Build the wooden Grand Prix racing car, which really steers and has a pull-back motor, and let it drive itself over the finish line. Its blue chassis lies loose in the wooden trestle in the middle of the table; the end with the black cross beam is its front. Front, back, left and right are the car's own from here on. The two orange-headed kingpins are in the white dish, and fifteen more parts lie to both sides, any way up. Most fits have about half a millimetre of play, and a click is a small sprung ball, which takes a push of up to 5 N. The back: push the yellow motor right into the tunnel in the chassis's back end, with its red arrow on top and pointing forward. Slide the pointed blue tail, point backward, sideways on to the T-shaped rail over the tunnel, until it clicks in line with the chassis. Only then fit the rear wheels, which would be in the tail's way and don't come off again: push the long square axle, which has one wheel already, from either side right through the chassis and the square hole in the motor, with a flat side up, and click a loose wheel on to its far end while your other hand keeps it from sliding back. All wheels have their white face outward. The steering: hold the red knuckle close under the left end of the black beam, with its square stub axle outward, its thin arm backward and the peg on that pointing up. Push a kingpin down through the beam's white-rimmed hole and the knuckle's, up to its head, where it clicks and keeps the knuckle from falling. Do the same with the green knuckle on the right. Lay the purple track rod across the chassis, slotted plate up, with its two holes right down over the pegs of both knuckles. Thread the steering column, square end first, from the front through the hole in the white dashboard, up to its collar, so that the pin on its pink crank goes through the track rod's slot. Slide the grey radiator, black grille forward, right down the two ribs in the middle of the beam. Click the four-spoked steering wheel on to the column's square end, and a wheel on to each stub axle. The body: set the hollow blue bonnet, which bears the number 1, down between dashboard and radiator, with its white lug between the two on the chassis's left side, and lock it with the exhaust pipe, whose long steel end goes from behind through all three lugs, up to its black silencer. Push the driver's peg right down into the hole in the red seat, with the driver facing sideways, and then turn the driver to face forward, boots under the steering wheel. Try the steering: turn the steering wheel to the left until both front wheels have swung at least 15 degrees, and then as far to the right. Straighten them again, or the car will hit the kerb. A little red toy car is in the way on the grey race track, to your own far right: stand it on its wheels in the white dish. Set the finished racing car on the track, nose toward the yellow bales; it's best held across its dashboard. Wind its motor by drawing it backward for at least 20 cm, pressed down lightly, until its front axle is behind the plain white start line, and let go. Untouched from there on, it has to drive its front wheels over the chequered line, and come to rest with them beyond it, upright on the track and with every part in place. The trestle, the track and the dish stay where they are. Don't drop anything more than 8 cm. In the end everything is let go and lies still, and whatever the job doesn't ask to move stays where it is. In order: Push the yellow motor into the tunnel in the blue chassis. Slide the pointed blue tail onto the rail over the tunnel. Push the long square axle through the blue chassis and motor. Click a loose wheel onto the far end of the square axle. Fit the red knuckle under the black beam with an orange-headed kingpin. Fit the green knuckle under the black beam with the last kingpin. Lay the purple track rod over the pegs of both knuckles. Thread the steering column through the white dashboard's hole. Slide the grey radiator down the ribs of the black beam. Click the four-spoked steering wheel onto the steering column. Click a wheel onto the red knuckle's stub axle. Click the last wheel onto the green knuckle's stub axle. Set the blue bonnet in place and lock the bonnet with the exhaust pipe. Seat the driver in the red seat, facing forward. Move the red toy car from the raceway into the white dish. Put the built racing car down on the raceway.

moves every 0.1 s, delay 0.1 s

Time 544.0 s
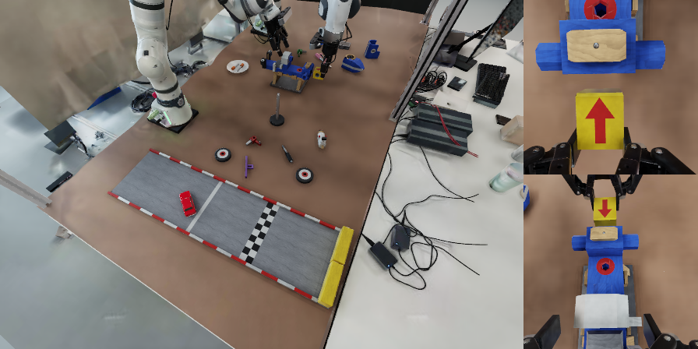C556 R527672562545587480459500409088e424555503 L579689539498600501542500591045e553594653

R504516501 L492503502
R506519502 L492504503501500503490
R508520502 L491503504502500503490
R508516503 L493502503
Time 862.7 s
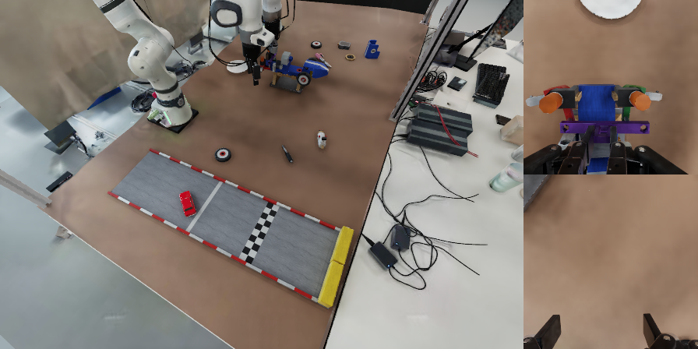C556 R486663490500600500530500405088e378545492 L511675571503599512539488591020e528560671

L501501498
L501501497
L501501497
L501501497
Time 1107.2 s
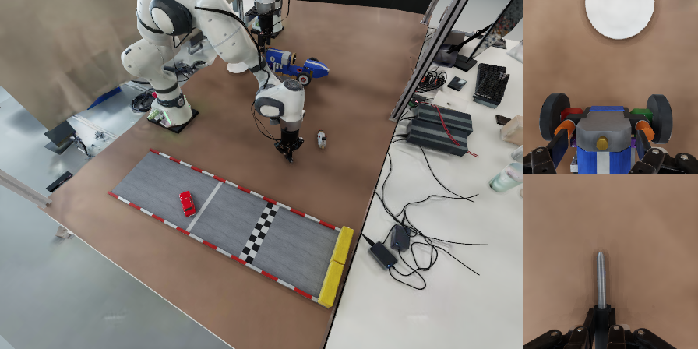C556 R526715422503600492595500532018e440572455 L502673574498600500540500592076e527554679

L503512500
L502510500
L502508500
L502506500
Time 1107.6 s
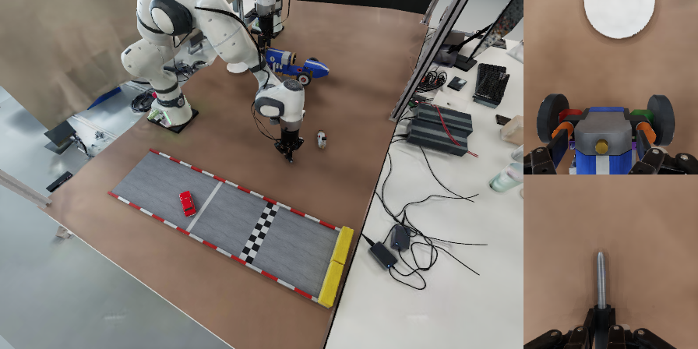C556 R526715422503600492595500532018e440572455 L502674574498600500541500591076e527555679

L503506500
L503506500
L502505501
L500504501
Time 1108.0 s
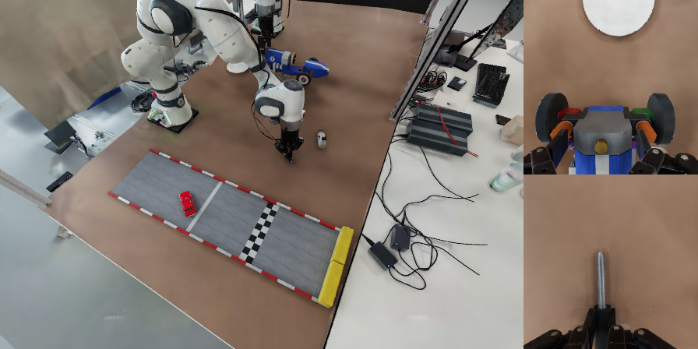C556 R526715422503600492595500532018e440572455 L502675574500600500541500591076e527555678

L500502501
hold
hold
hold
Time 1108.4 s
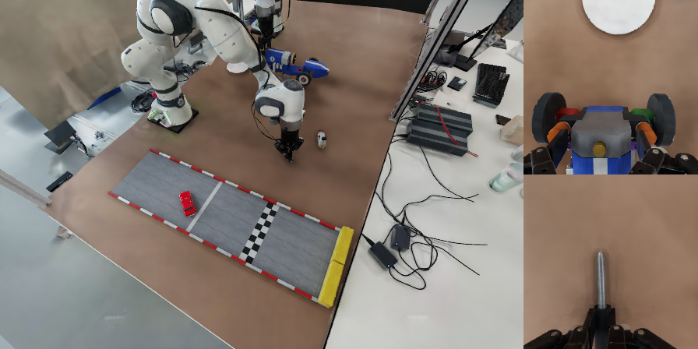C556 R526715422503600492595500532018e440572455 L502676574500600500540500592076e527555678

hold
L499499500500500500460
L499499500500500500460
L500499500500500500460
L501499500500500500460
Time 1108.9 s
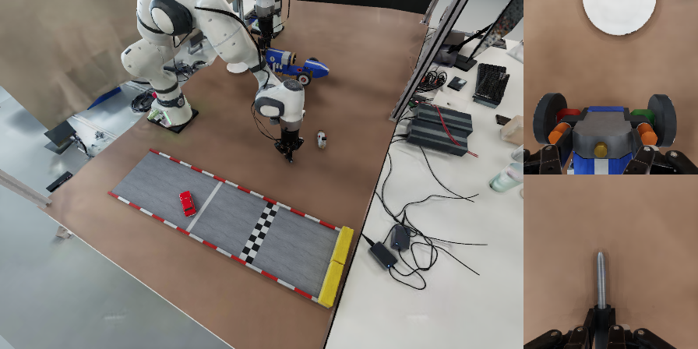C556 R526715422503600492595500532018e440572455 L502676574500600500540500592064e527555678

L501499500500500500460
L501499500500500500460
hold
hold
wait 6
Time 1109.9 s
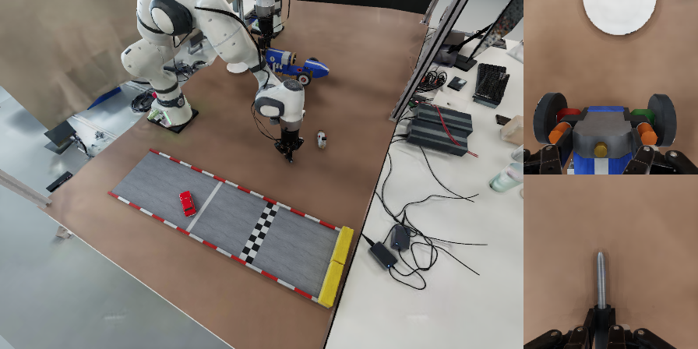C556 R526715422503600492595500532018e440572455 L502676574500600500540500592064e528555678

L500498501
L500495501
L500493501
L500491501
L500489501
L500487501
L500484501
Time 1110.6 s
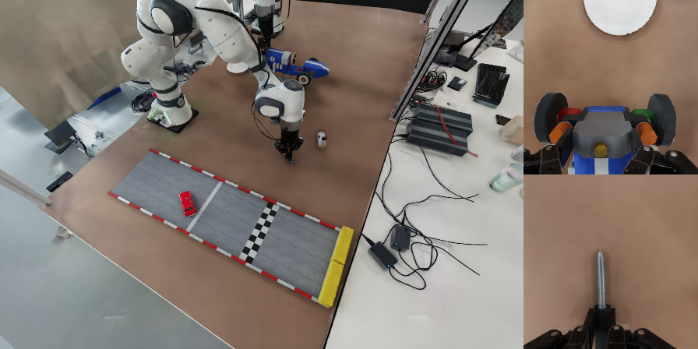C556 R526715422503600492595500532018e440572455 L502675574500600499540501592064e528555679

L500482501
L500481501
L500481501
L500480501
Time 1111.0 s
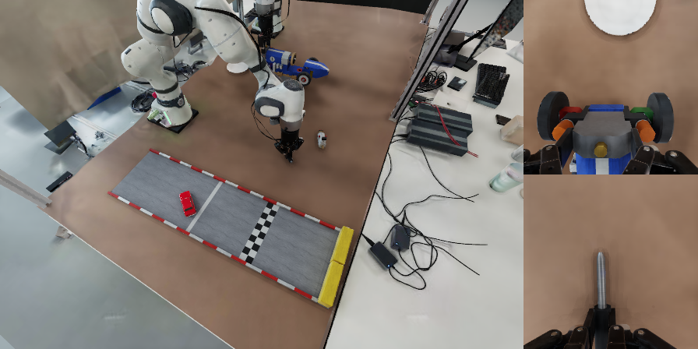C556 R526715422503600492595500532018e440572455 L502673574501600499540501592064e527554680

L500480501
L500480501
L501481501
L500481501
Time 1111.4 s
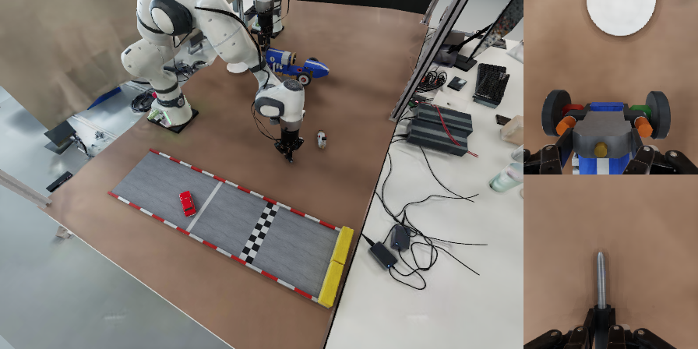C556 R526715422503600492595500532018e440572455 L502670574501600498540501592064e526553681

L500480501
L500480501
L500480501
L500484501
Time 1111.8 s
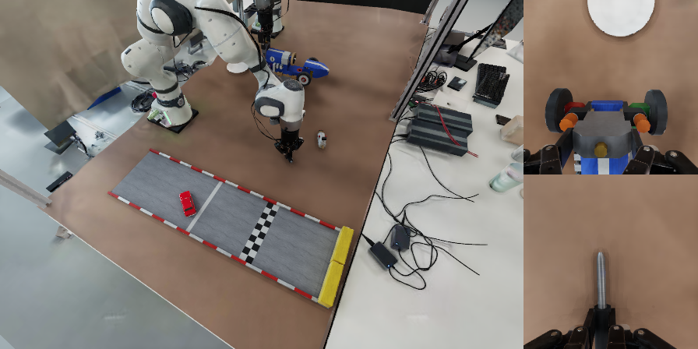C556 R526715422503600492595500532018e440572455 L502667574501600498540501592064e525553682

L500487502
L501489502
L501491503
L501491503
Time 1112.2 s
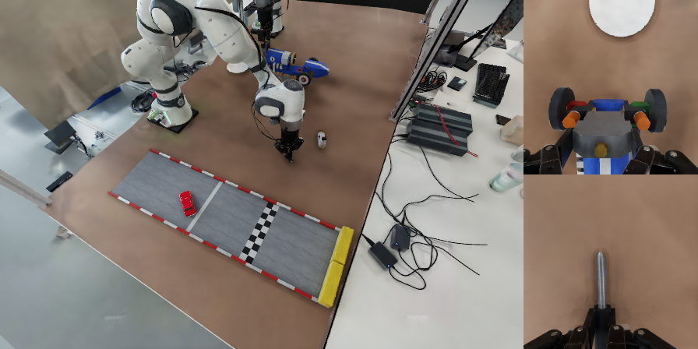C556 R526715422503600492595500532018e440572455 L502666573501600498540501592064e525552683

L501491503
L500492502
L500494501
L499497501
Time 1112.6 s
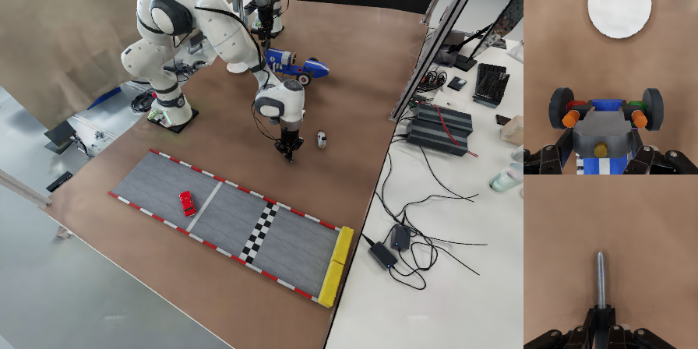C556 R526715422503600492595500532018e440572455 L502664574501600499540500592064e524552683

hold
L499502500
L499502500
L499502500
L499502500
L499502500
L499502500
L499502500
L499502500
L499502500
L499502500
L499502500
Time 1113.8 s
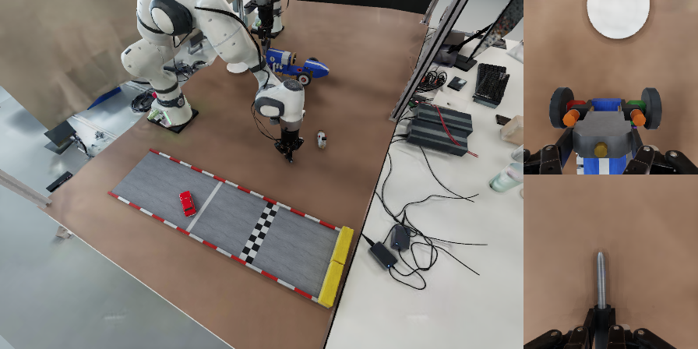C556 R526715422503600492595500532018e440572455 L502664574501600500540500591064e524552684

L499502500
hold
hold
hold
hold
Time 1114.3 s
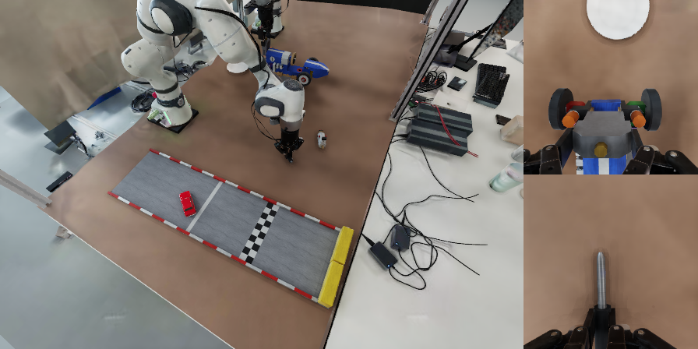C556 R526715422503600492595500532018e440572455 L502664574500600500540500591064e524552683

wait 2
L492499503499498500490
L484498506499497500490
L484498507499497499490
L486497507499490499490
L489496506499483498490
L494496505499477498490
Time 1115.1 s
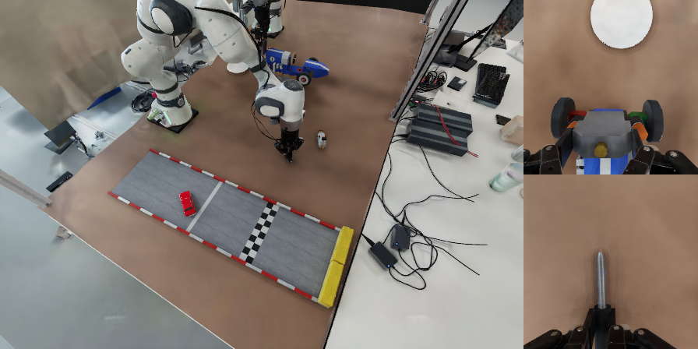C556 R526715422503600492595500532018e440572455 L497664575499600501534500594064e523552683

L498496504499474498490
L502496504499472498490
L504496503499471498490
L504496503499471498490
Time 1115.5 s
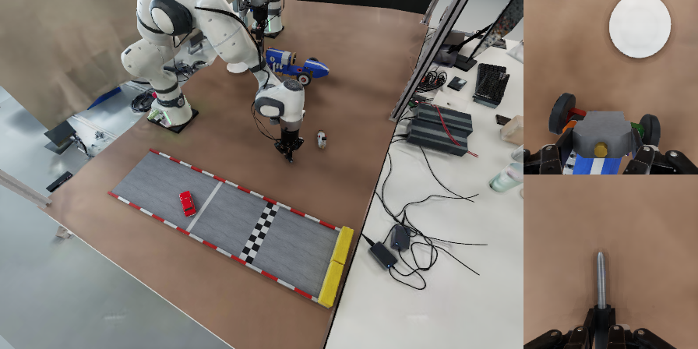C556 R526715422503600492595500532018e440572455 L495664576499600501509499600064e522552683

L503496503499471498490
L502496503499471498490
L502496502499471498490
L502495502499471498490
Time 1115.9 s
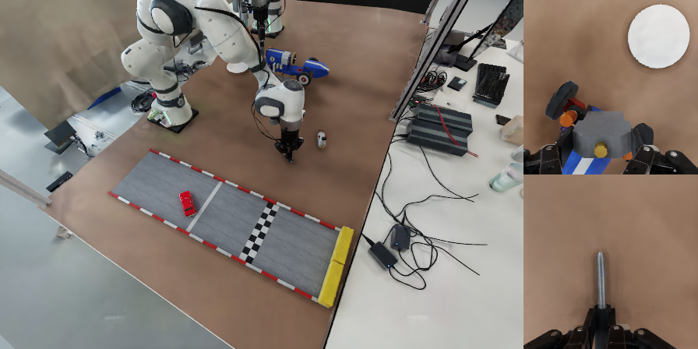C556 R526715422503600492595500532018e440572455 L496665576500600501481499598064e521552683

L502495502500471499490
L502495502500471499490
L502495502500471499490
L502494501500471498490
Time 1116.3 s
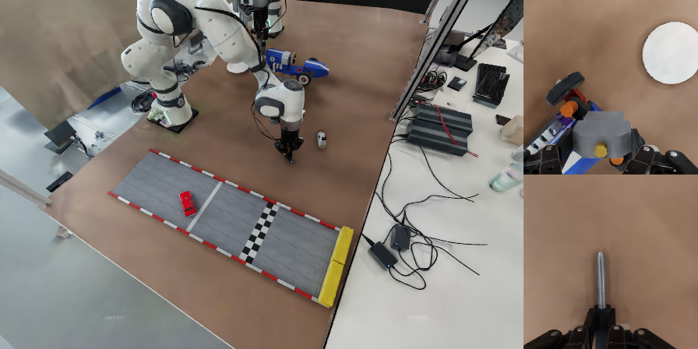C556 R526715422503600492595500532018e440572455 L496665576499600501455499589064e521552683

L502494501500471498490
L502494501500471498490
L502493501500471499490
L502493501500471499490
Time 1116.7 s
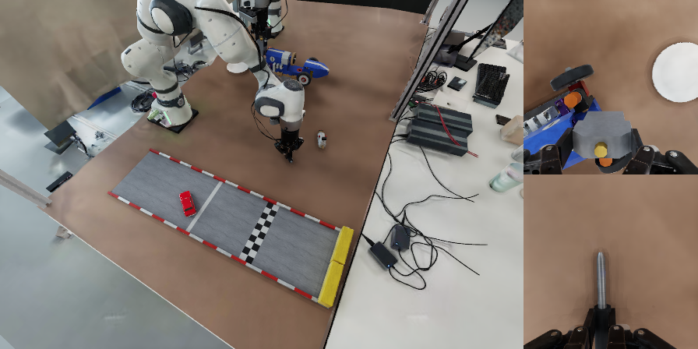C556 R526715422503600492595500532018e440572455 L496665576500600501432499573064e520552683

L502493501500471499490
L502493501500471499490
L502493501500471499490
L502493501500471499490
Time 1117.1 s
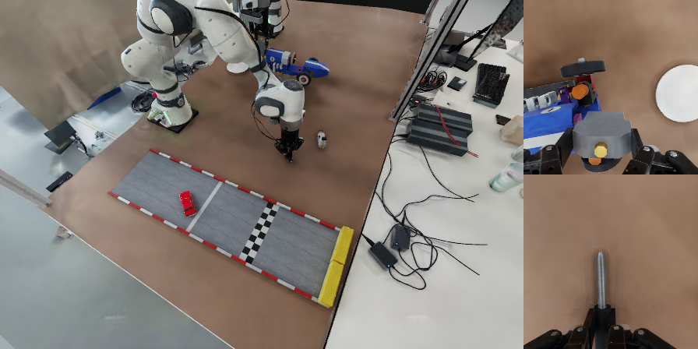C556 R526715422503600492595500532018e440572455 L496665575499600501414499551064e520552683

L502493501500471499490
L501493501500471499490
L501493501501471499490
L501493501501471499490
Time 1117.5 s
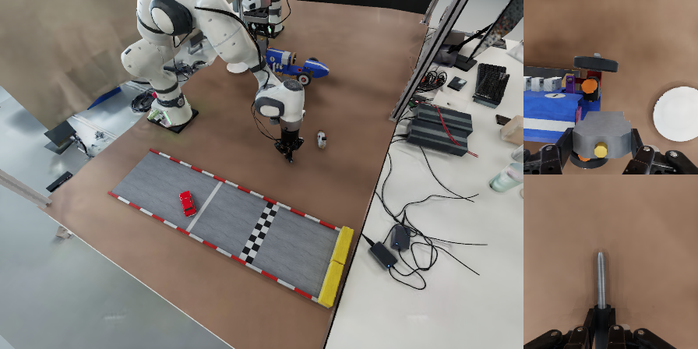C556 R526715422503600492595500532018e440572455 L496666575499600501403499525064e519552683

L502493501501471499490
L502493500500471499490
L502493500500471499490
L501493501500472499490
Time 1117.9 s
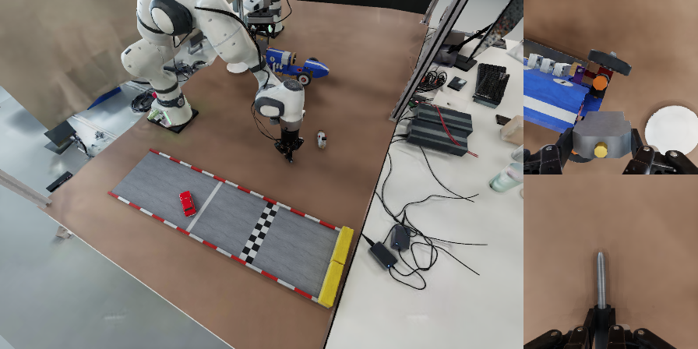C556 R526715422503600492595500532018e440572455 L496666575499600501400499497064e519552683

L501493501500472499490
L501493501500471499490
L502493501500471500490
L502493501500471500490
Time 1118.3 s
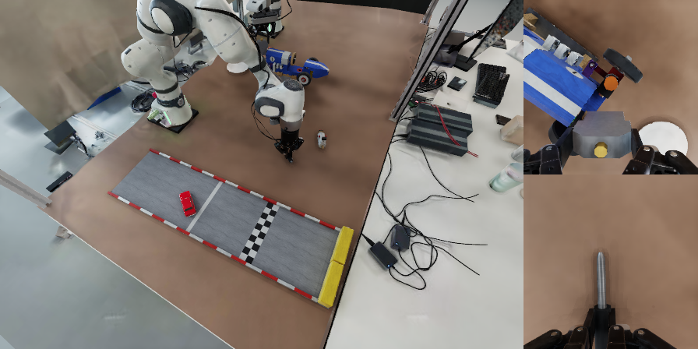C556 R526715422503600492595500532018e440572455 L496666575499600501405499470064e519552683

L502493501500471499490
L502493501500471499490
L501493502500471499490
L501493502500471499490
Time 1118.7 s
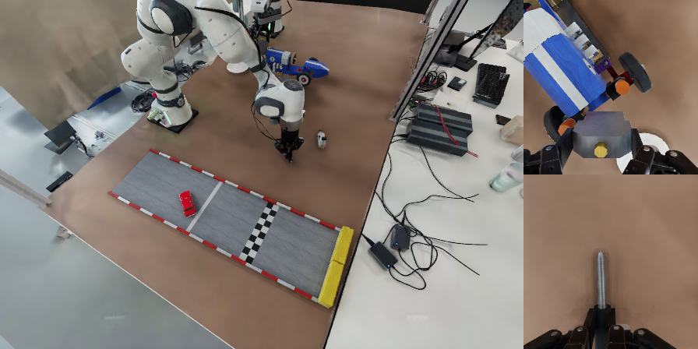C556 R526715422503600492595500532018e440572455 L497666575498600501417499445064e518552683

L502493502500471499490
L502494502500471499490
L502494502500472499490
L503494502500474499490
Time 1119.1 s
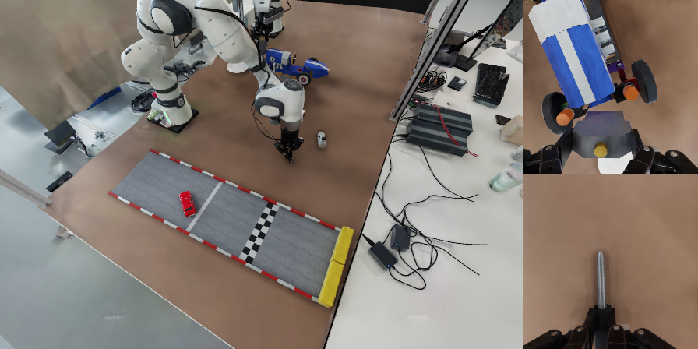C556 R526715422503600492595500532018e440572455 L497665575498600501435500424064e518552683

L504494501500475499490
L505494501500478499490
L507495500500481499490
L508495499499487500490
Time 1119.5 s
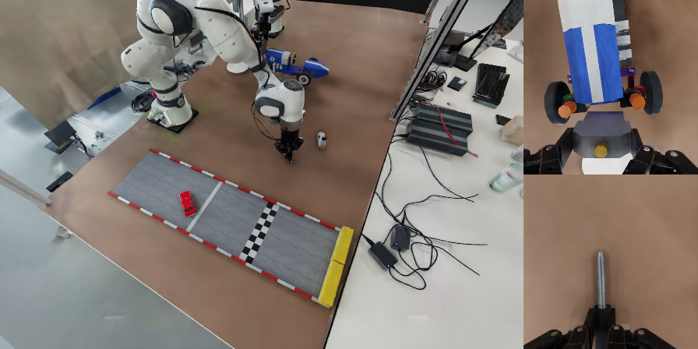C556 R526715422503600492595500532018e440572455 L498666575498600501453500412064e518552683

L509495498499491500490
L509496497499495499490
L510496496499496499490
L507496496499497499490
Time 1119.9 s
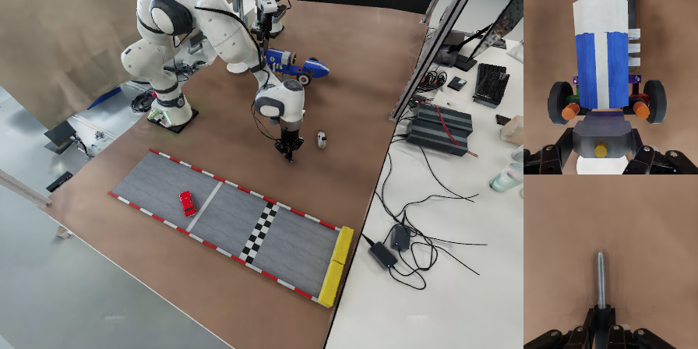C556 R526715422503600492595500532018e440572455 L500666575498600501458500409064e518552683

L505495496
L503495496
L502495496
L502495496
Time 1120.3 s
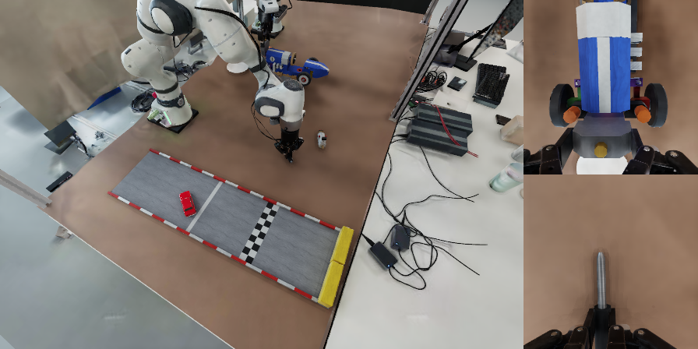C556 R526715422503600492595500532018e440572455 L501666575498600501459500409064e518552683

L502495496
L502496497
L502497498
L502499500
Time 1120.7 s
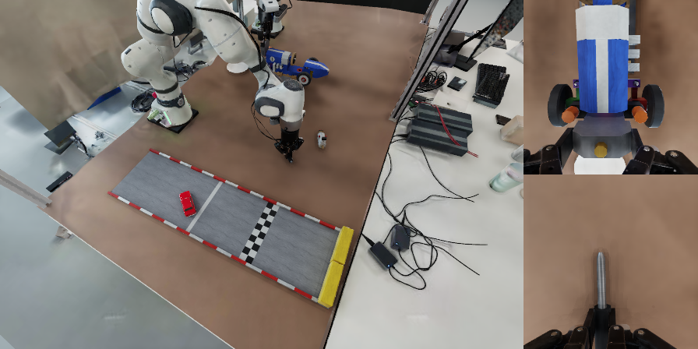C556 R526715422503600492595500532018e440572455 L501665573498600500460500408064e518552683

L502499501
L502500501
L502500501
L502500501
L502500501
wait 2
